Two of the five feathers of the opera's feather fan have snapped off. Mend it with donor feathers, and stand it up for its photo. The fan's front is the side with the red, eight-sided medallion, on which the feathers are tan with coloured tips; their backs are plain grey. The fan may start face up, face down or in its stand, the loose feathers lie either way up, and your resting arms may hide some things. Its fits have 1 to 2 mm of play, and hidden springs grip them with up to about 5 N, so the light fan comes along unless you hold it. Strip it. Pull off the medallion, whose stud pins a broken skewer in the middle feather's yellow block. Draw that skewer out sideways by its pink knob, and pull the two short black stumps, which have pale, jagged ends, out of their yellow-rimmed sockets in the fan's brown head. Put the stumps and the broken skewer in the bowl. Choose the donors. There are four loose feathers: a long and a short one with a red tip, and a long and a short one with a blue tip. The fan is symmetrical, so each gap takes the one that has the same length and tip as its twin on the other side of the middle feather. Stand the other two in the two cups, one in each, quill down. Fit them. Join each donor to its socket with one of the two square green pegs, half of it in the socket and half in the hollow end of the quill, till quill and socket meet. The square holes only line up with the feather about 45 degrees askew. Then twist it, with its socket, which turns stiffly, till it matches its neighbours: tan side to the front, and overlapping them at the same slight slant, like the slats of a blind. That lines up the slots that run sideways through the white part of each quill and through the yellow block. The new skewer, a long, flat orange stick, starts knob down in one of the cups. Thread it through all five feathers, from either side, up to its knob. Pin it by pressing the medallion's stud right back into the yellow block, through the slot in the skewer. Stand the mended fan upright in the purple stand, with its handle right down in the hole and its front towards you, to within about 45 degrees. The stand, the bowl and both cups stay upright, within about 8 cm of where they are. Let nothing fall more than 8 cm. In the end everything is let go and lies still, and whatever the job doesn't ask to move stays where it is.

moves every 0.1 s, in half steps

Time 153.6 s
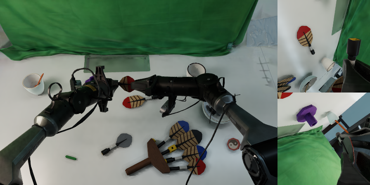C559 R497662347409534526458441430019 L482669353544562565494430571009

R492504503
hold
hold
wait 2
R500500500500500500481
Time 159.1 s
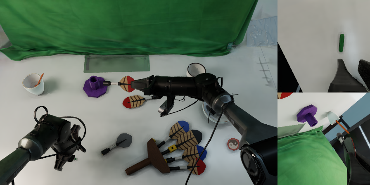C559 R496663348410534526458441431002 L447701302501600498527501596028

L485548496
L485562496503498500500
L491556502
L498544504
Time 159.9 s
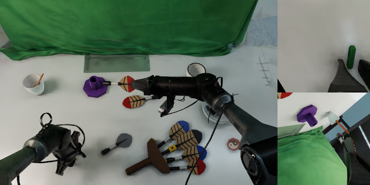C559 R496663348410534526458441431002 L445712301501600499526500596028

hold
L498500501500500500472
L500500500500500500472
L500500500500500500486
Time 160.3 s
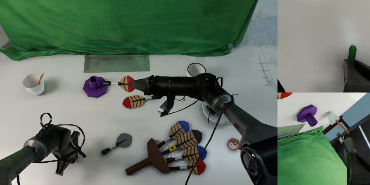C559 R496663348410534526458441431002 L445712301501600499526500597007

L500500500500500500494
L500500500500500500494
L500500500500500500494
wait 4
R503506488498498497499 L500484500
R507512475494496492499 L499468498
R508530450497488485499 L496448508506514501494
R510542428501482477499 L495430521513526501494
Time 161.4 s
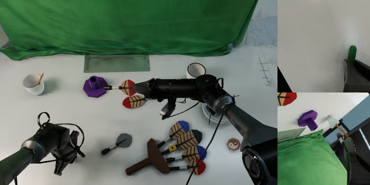C559 R497665344411539523457442431002 L444708301501600499529500596007

R510554418507476472499 L492444543526556505494
R510558416513472471499 L487466557536578508494
R511548430511474475499 L485478568543594515494
R511536447510478480499 L488480571546600518494
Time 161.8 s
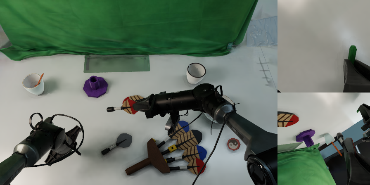C559 R498673333414549513460450423002 L442704307500599513560490579007

R508520470506486488499 L491480569546602526494
R504510482504492492499 L494478569547600530494
R503504488 L501478569548598535494
R503502490 L506478570549598536494
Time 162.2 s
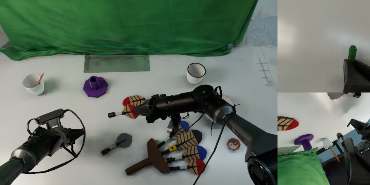C559 R499675330416553510462454420002 L441703319500592538597490524007

R502502493 L520480565549598536494
R502502493 L531482559546598536494
R502502493 L541488552546598536494
R502502496 L547492547546598538494
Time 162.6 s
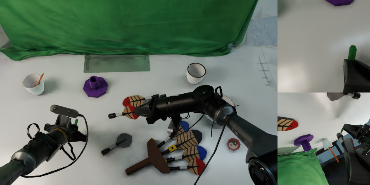C559 R499675329416553510462455419002 L444702327508583555597507475007

L552494544547596537494
L557494540549596536494
L562496531553594535494
L567496523554594533494
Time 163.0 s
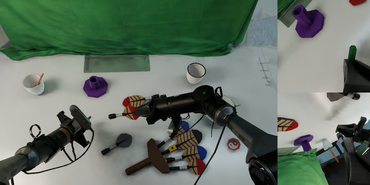C559 R499675329416554509462455419002 L454703333529570565560540431007

L573484511551578525494
L577472503542562516494
L568466498526536508494
L559466496514518502494
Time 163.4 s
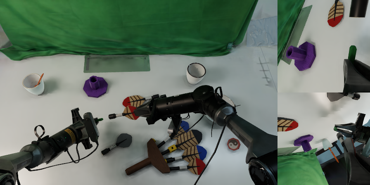C559 R499675329416554509462455419002 L464701333544561565531558425007

L537472500507508500494
L518474507506500498494
L508476511506498495494
L507476512506498495494
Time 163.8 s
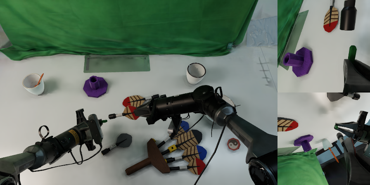C559 R499675329416554509462455419002 L467701332545562564529558424007

L507476512506498495494
L507476512506498495494
L507480510505498496494
L505486506
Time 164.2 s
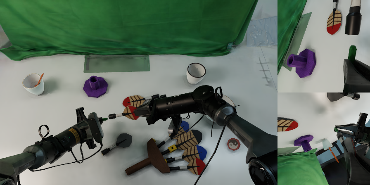C559 R499675329416554509462455419002 L467699333546560566530560425007

L502492503
hold
hold
hold
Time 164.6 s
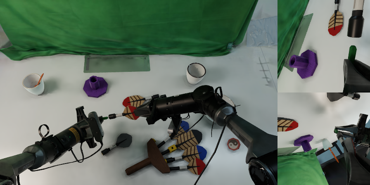C559 R499675329416554509462455419002 L468698334546559566530560426007

hold
L503496498
L508490497
L509484496498498501494
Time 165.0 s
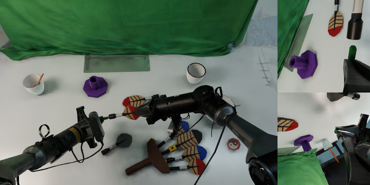C559 R499675329416554509462455419002 L468697333546559566530560426007

L509482496
L505490496
hold
hold
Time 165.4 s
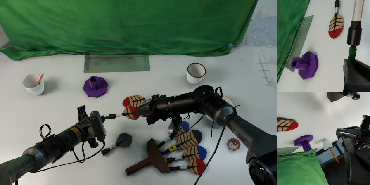C559 R499675329416554509462455419002 L469695333545560566530560426007

hold
L498500501
L501498502
hold
hold
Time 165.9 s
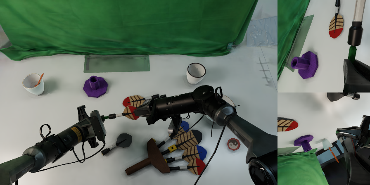C559 R499675329416554509462455419002 L469695333545560566531559426007

hold
L503498500502500499494
L504498502
L506496501
L507496500503502498494
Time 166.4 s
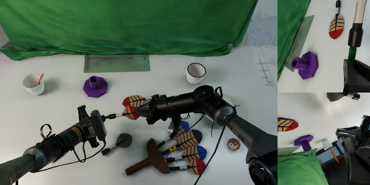C559 R499675329416554509462455419002 L470695333545560567532559426007

L507496500
L506496501
L504498499
L504498499
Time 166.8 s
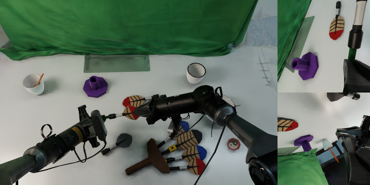C559 R499675329416554509462455419002 L470695333545559567532559426007

L503498500
hold
hold
hold
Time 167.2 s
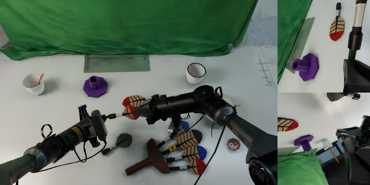C559 R499675329416554509462455419002 L471694333546558567532560426007

hold
hold
L506498498
L510494497
L510494497
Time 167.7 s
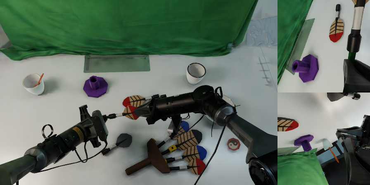C559 R499675329416554510462455419002 L472694333546558567532560426007

L510492497
L510492497498500501494
L510492497
L516488498
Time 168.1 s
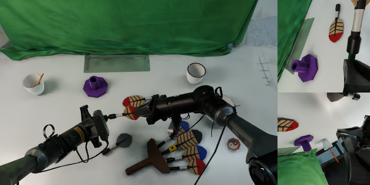C559 R499675329416554509462455419002 L472694333545559567532559426007

L520484497
L520484497
L525480497
L529476496502504499494
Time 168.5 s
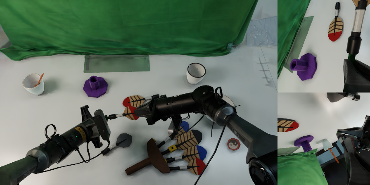C559 R499676329416554509462455419002 L472694332543561566533558425007

L529476496503506498494
L526478498503506498494
L519484499503504498494
L514486499
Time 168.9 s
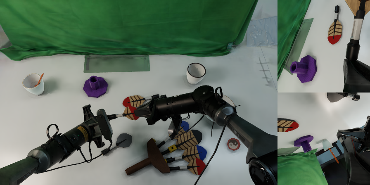C559 R499676329416554509462455419002 L474692332544561566533558425007

L514486499503504498494
L514486499
L512488499
L512488499
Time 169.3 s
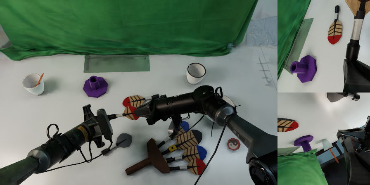C559 R499675329416554509462455419002 L474692332543561566533557425007

L512490499
L510490500
L510492500
L510492500503504498539
L510492500503504498539
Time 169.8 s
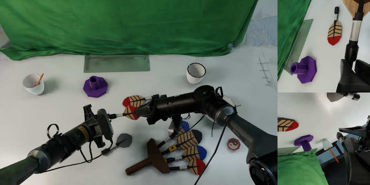C559 R500675329416553510462455419002 L475692332544561566532557425026

L508492501503502498528
R498506494 L502492503503500498509
R500506497 L487508502
R503506498 L478520501495494506500
